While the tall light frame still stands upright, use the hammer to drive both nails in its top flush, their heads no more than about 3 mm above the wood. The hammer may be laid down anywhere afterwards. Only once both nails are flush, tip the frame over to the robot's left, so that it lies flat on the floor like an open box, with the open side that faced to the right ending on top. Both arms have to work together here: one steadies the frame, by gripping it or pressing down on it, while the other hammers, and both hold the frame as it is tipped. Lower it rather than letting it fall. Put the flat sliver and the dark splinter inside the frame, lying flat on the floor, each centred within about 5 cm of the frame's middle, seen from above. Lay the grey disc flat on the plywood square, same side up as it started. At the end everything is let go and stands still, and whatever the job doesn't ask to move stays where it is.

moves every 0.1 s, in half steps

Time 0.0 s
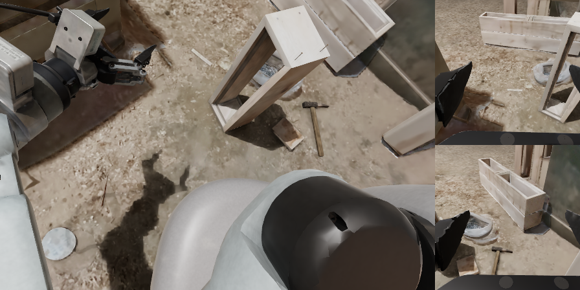C567 R715602299479525595597499522092e673599161 L496605331552529580584500445093e488587185

R497516508 L504502502
R492532517496500500500 L511504505498502502500
R482568536492502499494 L525508511496506504500
R473594551488502497494 L536510516495510507500
R460610561488500499491 L551514521493512509495
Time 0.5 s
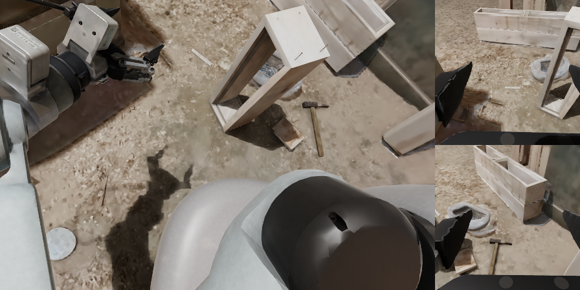C567 R712617307481531593598499520087e674601163 L501607334554533577582501442092e485586188

R461612563488500499494 L559516524491514509495
R461618565488500499492 L569518527489518511494
R463618564486500500494 L570520531489518511500
R463620564486502502491 L572520530489518511495
R463620564486502500494 L572522530489518513500
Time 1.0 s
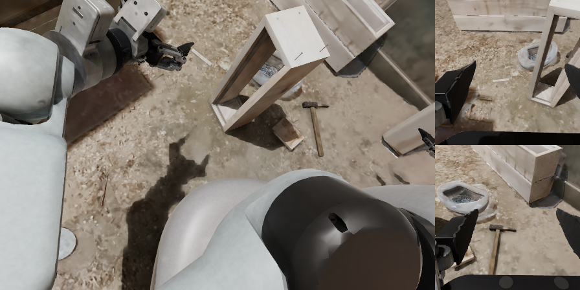C567 R705643321483541590598499518078e680608171 L515611340560544567574502432086e474583198

R463622564486502500492 L572520530489518513495
R463618564486502500494 L572520528489518511500
R465620564486502500491 L572520528489518511495
R465622566486500500494 L572520528489518511500e447448600
R465622564486502500492 L570520531489518511495e451440608
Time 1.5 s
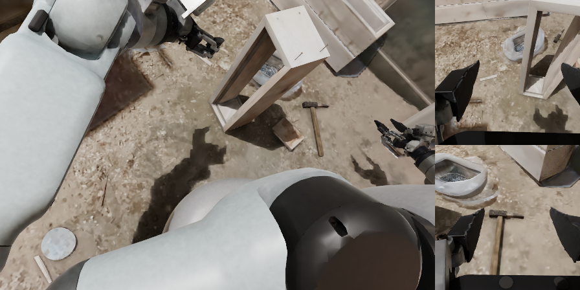C567 R697676339487553583599499516065e683621190 L535616349564558551561503421079e459573223

R465624564486502500494 L566526529487516513500
R465624564486502500491 L564526529487516513495
R469624564486502500494 L566522529489518511500
R467624564486504500491 L560522530489516511495
R467626564486504498494 L556522530489514511500
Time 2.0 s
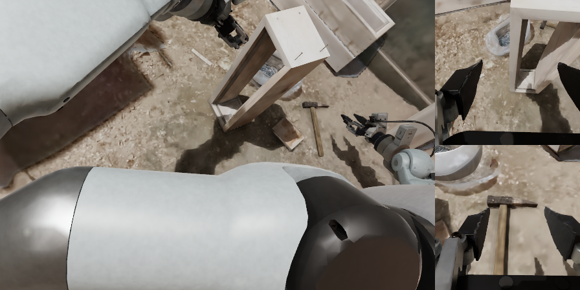C567 R689707354490563577599499514054e679632211 L552622356564569535548500412073e454558253

R465620562486502500492 L547518525491512511500
R468614558486502500495 L536516520493510509500
R480584540490502499495 L522512514494506505500
R485558526492502499500 L511508509
R495530511 L505506506
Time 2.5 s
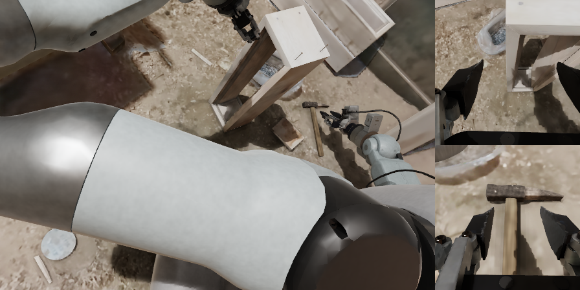C567 R683727365492570571599500512047e673636230 L559624360562573528543499410072e456549269

R494510505 L502504500
R500502500
R500500500
hold
R497514508 L511516507
R496530517 L524530514500502502500
R493558527500504502500 L545556521
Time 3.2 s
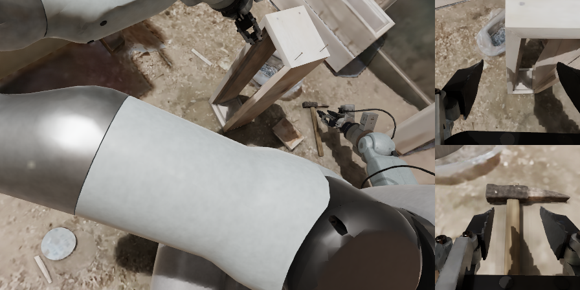C567 R683730367492570571599499512047e672637234 L562627361562573528542499409072e458547273

R492578535 L557572528
R491576527 L551572523
R496562519 L538558518
R501542510 L524538516
R498530504 L517522510
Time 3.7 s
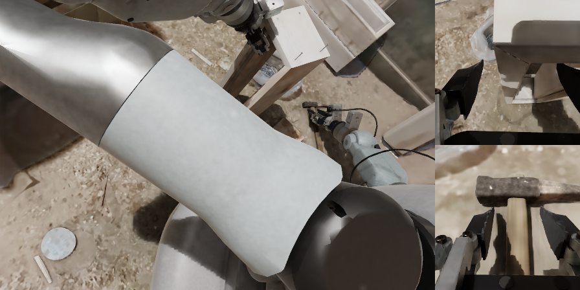C567 R682745374493569572599500510047e668635251 L573642367562574527542499409072e467543292

R500514502498502500460 L507508507500500500460
R498506500498502500460 L504500504500500498460
R498500500500500500463e510498499 L502498504500500498460
R498500500500500500482e510498499 L502498502500500500460
R498500500500498498481 L500498502500500500467
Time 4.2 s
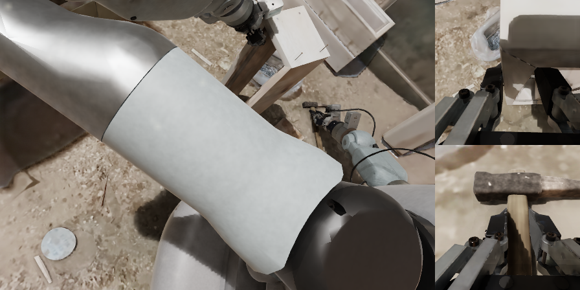C567 R682746374493570571600500510020e669635253 L574643367562574527542499409029e467544293

R498500500500500500481 L502496500500502500472
L502498500500500500472
L502498500500500500472
hold
hold
hold
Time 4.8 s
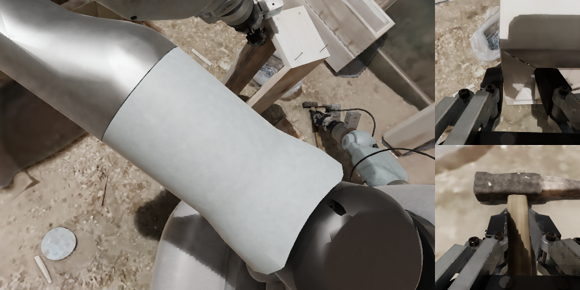C567 R682746374493570571600500509020e669635253 L574643367562574527542499409029e467544293

hold
R500486500
R500472500
R500436504
R501402512
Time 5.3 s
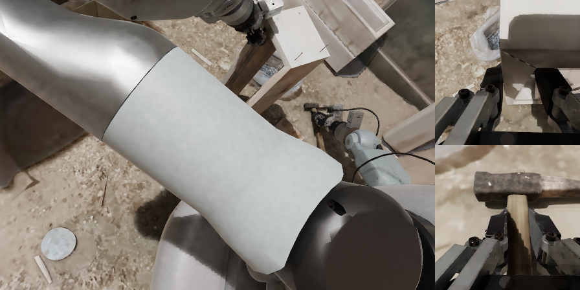C567 R681741371493572569600500509020e670636245 L574643367562574527542499409029e467544293

R496370517511494495490
R488360515517490492490
R474354505527480485490
R464350498534472478490
R455350491537468474490
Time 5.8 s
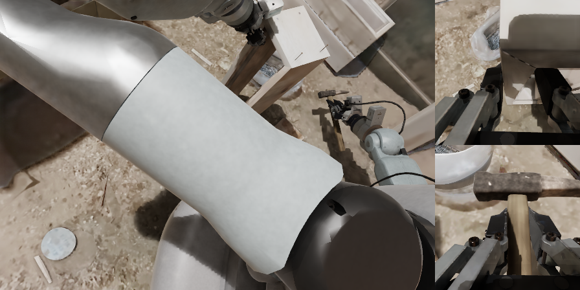C567 R677709371491560580596485522020e678634226 L574643367562574527542499409029e467544293

R448350488539466472490
R448350486539464472490
R448352484537464472490
R448352486537466472490
R448352484539466474490
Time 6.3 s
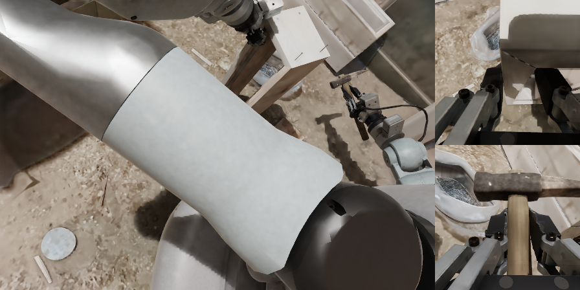C567 R666675366477536590578452539020e690626211 L574643367562574527542499409029e467544293

R448354482539464474490
R452356481537464472490
R454352483539466472490
R452350481539466474490e539462490
R451354479537466474490e536466496
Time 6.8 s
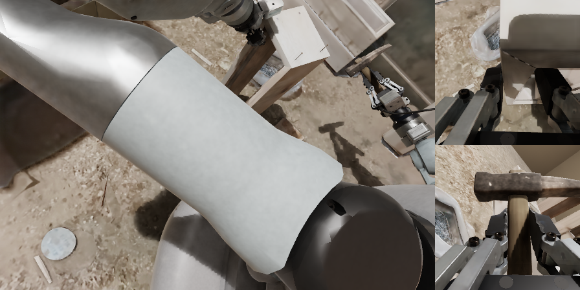C567 R654642361456516588550422539020e702615206 L574643367562574527542499409029e467544293

R453354479539466474490
R454352481539466474490
R454352481539466474490
R440356480539466472490
R425366480539466472490
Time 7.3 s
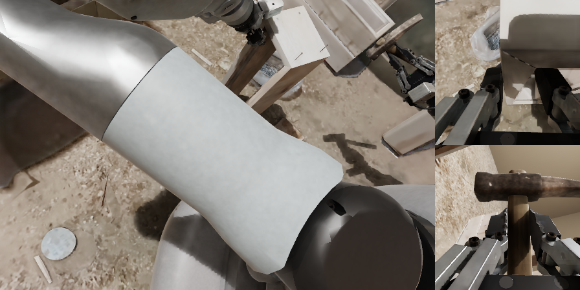C567 R641609356433504575518404521020e710608211 L574643367562574527542499409029e467544293

R393400481534470478490
R373432484528474483490
R359466481521478488490
R364476485517482490490
R396484487512488497490
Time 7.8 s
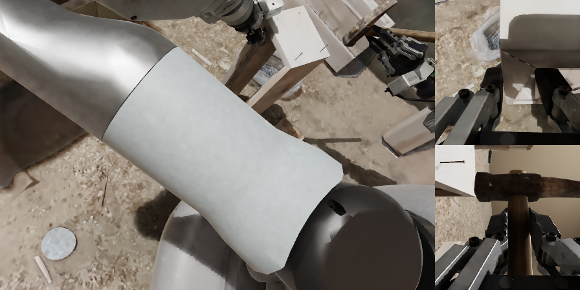C567 R612600353421502562500400503020e707615223 L574643367562574527542499409029e467544293

R431482491508492499490
R467486496
R485486496
R496490496
R496490498
R496490498
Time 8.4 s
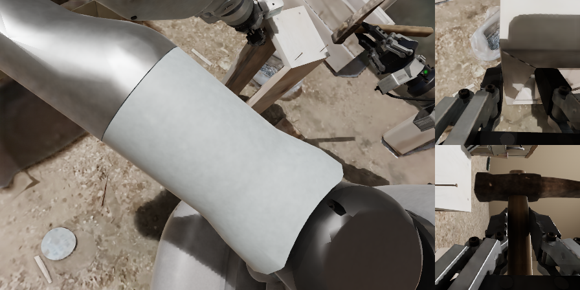C567 R606599352420501560499400501020e705617226 L574643367562574527542499409029e467544293

R498492498
R498494498
hold
hold
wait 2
R500558498
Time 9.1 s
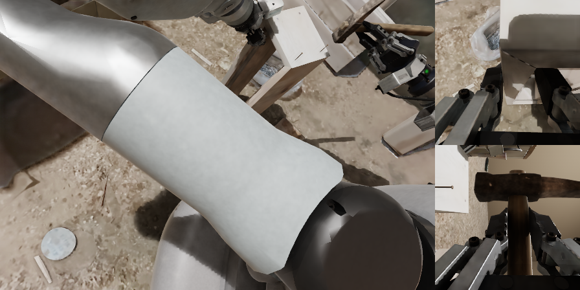C567 R606598352420500560500400499020e704618226 L574643367562574527542499409029e467544293

R500614498
R502606498
R504552500494500499490
R502480498493500493490
R502418498493500493490
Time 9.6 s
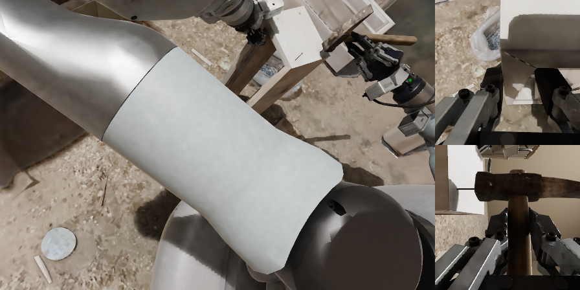C567 R606605352420500560501400502020e702619224 L574643367562574527542499409029e467544293

R502424498
R500456498506498499490
R502506500
R502508502
R502506500
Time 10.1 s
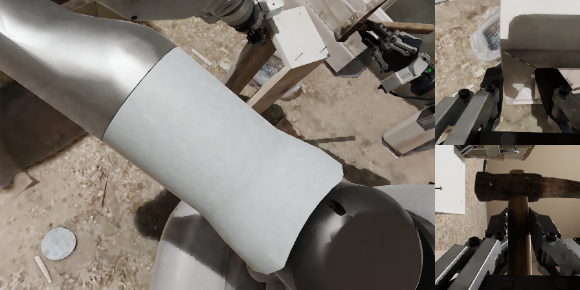C567 R606597351419500559500400500020e704618226 L574643367562574527542499409029e467544293

R502504500
R502504500
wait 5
R500570500
R502640498
R500620498494502501490
R500554500494502499490
